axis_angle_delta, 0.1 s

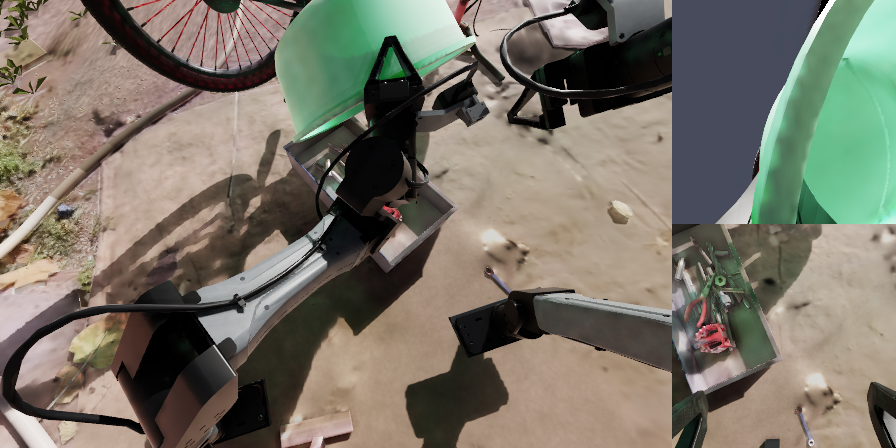R 271 -351 420, 48 1 -88, 1 -100 0, 98. L 379 -157 474, 88 -28 38, 33 -23 -92, 14. Camera 84 -10 687, 38 -4 -92, -29 -95 -7

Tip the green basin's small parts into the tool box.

right position: 0.0 0.0 0.0
left position: 0.1 0.1 -3.8; rotation: 0.80 -0.05 0.60 8.0; gripper: 0.0
